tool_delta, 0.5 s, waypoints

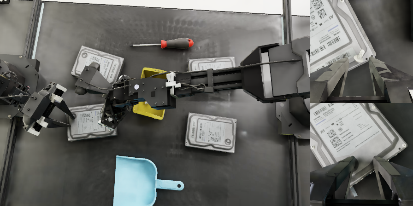R -271 730 100, 62 71 -34, -47 0 -88, 21. L -144 729 140, -42 91 1, 35 16 92, 22. Camera 774, -1 98 20, 100 1 0

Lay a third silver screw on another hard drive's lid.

R500500500500500500499 L499504444507496461501
